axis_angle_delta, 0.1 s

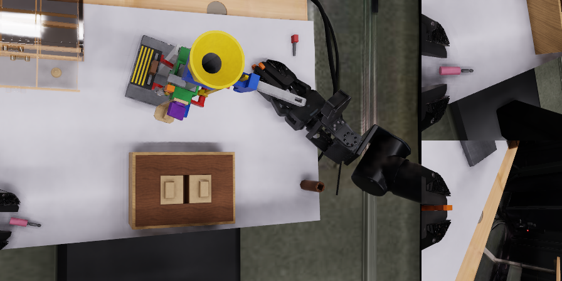R 488 -188 54, 73 57 -38, 62 -79 0, 8. L 169 341 41, -17 -59 -79, -96 27 0, 39. Camera 292 202 876, 4 -30 -95, -1 -95 30

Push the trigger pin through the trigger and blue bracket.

right position: 0.0 0.0 0.0; gripper: 0.0
left position: -0.1 -0.3 -0.3; rotation: -0.11 0.56 -0.82 0.2; gripper: 3.8
